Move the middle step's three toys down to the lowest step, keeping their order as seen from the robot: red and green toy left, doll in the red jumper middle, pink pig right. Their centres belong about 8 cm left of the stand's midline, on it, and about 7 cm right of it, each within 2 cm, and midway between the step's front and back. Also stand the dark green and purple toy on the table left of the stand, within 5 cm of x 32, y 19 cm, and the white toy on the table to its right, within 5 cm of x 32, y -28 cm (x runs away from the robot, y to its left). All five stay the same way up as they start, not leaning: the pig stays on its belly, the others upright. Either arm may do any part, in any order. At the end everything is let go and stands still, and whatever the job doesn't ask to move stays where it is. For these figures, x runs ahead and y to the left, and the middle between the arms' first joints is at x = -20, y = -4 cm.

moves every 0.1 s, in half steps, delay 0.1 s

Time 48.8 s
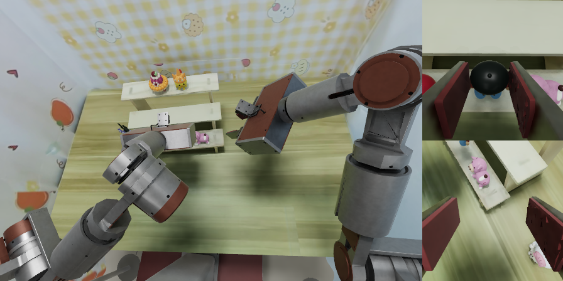C566 R505609306448581527546500589052e556607232 L461626315496581559600500506030e409604226

L500504500
L500504500
L498504500
L500506500
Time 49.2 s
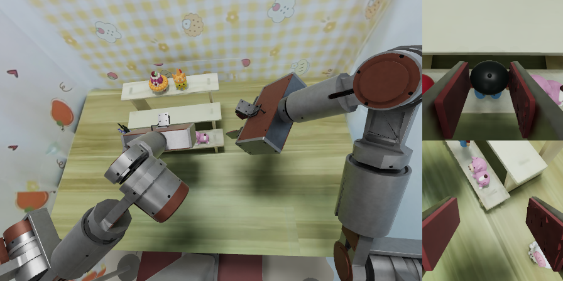C566 R505609306448581527546500589052e556607232 L461627315496581559600500506030e409605226

L500506500
L500506500
L500506500
L500506500
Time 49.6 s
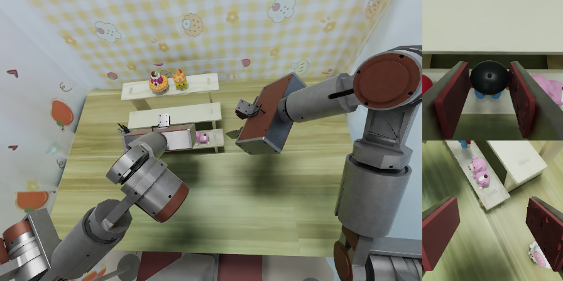C566 R505609306448581527546500589052e556607232 L461628315496581559600500506030e409605226

L500504500
L500504500
L500506500
L500506500
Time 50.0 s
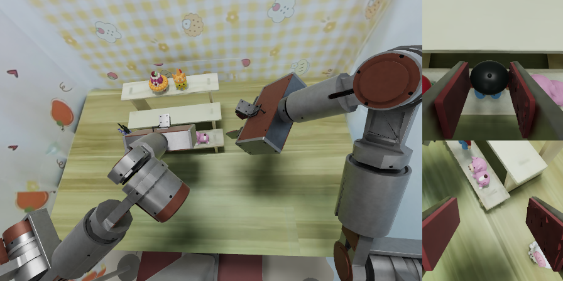C566 R505609306448581527546500589052e556607232 L461629315496581559600500506030e408605226

L498506500
hold
L500504500
L502504500
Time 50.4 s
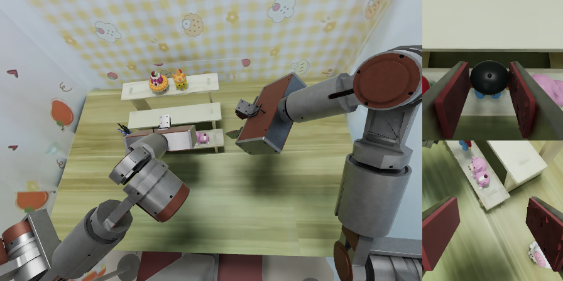C566 R505609306448581527546500589052e556607232 L461629315496581559600500506030e408605226

L500504500
L500506500
L500506500
L500506500
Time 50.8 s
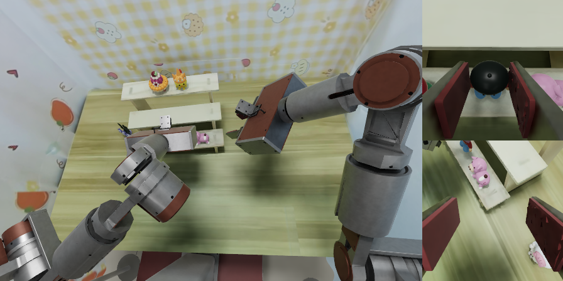C566 R505609306448581527546500589052e556607232 L461630315496581559600500506030e408605226

L500504498
L500504498
L500506500
L498506500
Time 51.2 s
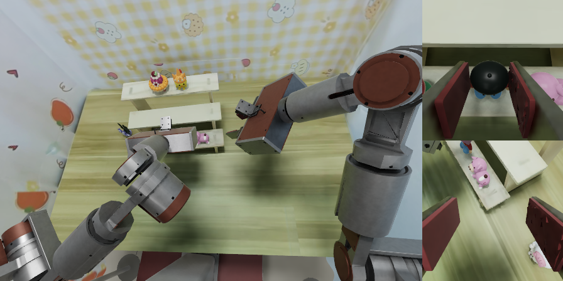C566 R505609306448581527546500589052e556607232 L461631315496581559600500506030e408606225

L500506500e503500490
Le505498489
L498504500
L500504500
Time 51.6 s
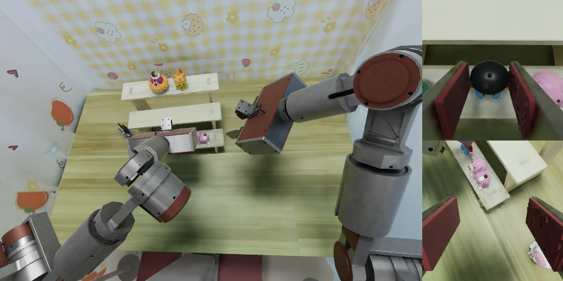C566 R505609306448581527546500589052e556607232 L461633315496581559600500507030e408606224

L500504500
L500504498
L500506498
L500506500
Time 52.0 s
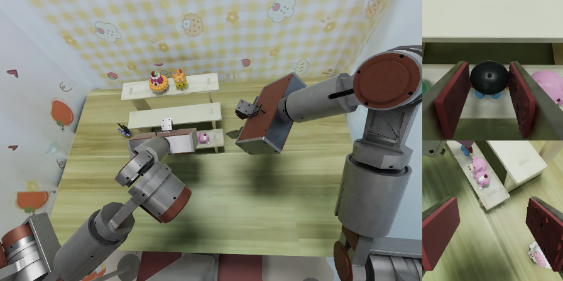C566 R505609306448581527546500589052e556607232 L461633315496581559600500506030e407606224

L500506500
L500506500
L500500500
L500500500
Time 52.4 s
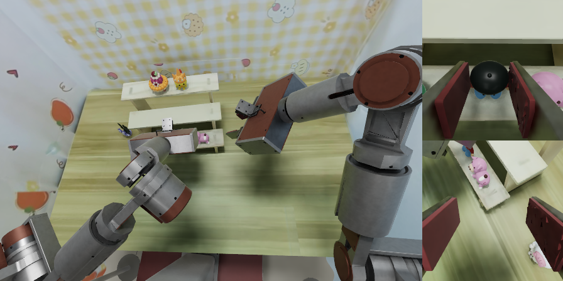C566 R505609306448581527546500589052e556607232 L461634316497581559600500506030e407606224

hold
hold
L500500500500500500517
L500500500500500500517
L500500500500500500507
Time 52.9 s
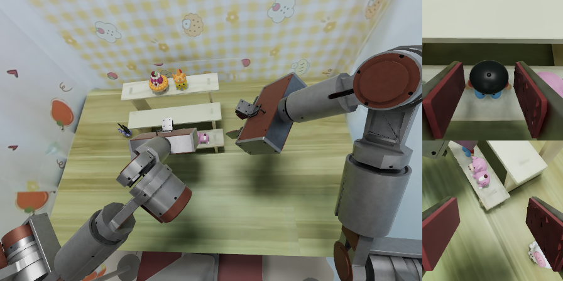C566 R505609306448581527546500589052e556607232 L461634316497581559600500506038e407606224

L500498500
L499478486
L499460474
L481440474
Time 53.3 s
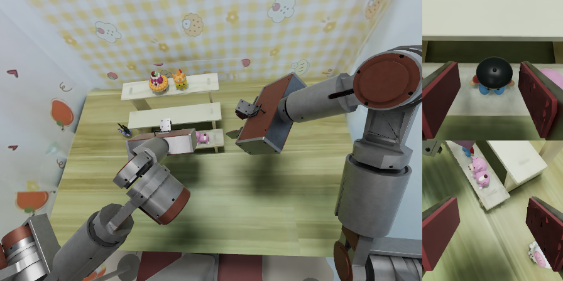C566 R505609306448581527546500589052e556607232 L460632314496581559600500507046e408606223

L464424478
L444428488
L431434493
L423442494e475508527
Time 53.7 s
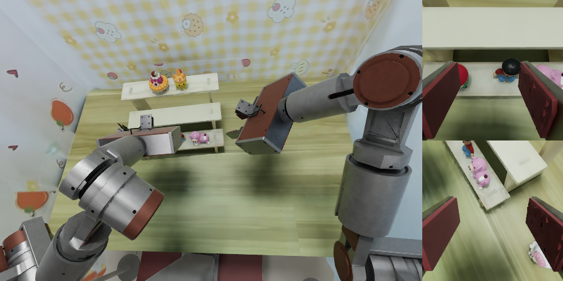C566 R505609306448581527546500589052e556607232 L452616309497581559600500506046e408606223

L421448494e473508529
L433458497
L449468497
L474482499
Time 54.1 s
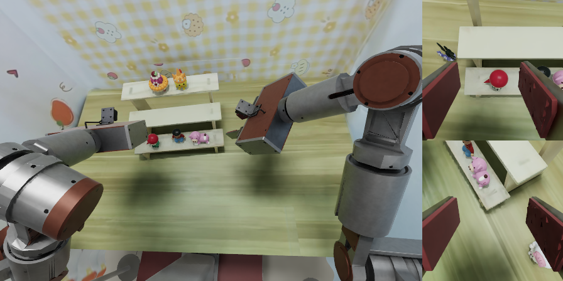C566 R505609306448581527546500589052e556607232 L437606308496581559600500506046e404607227

L494494501
hold
hold
hold
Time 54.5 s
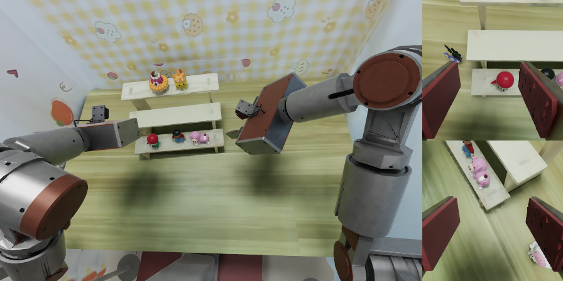C566 R505609306448581527546500589052e556607232 L435604308497581559600499507046e404607228

hold
hold
hold
hold
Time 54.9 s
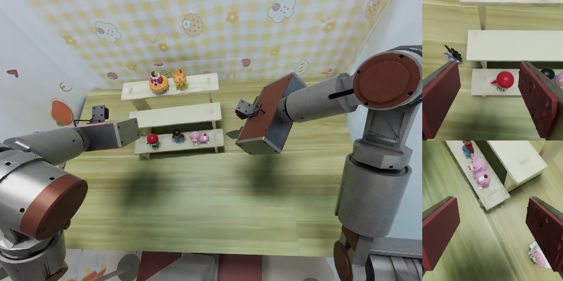C566 R505609306448581527546500589052e556607232 L435604308497581559600500507046e404607228

hold
hold
hold
hold
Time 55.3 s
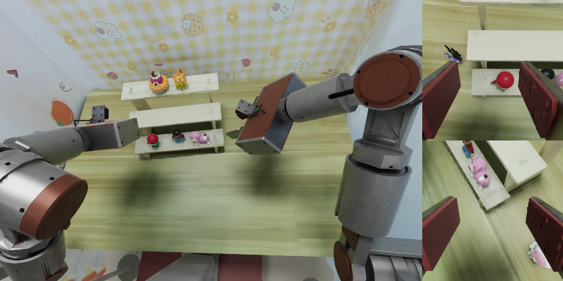C566 R505609306448581527546500589052e556607232 L435604308497581559600500507046e404607228

hold
hold
hold
hold
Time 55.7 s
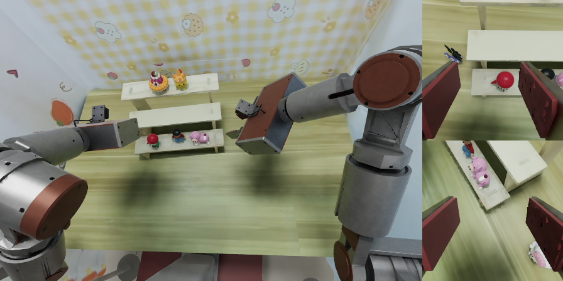C566 R505609306448581527546500589052e556607232 L435604308497581559600500507046e404607228

done
